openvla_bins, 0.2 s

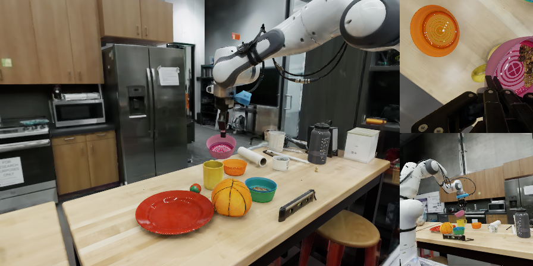R 98 6 979, 2 93 35, -25 35 -90, 2. Camera 459, 0 -97 -24

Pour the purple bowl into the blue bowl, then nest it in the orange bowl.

160 132 128 148 108 113 0
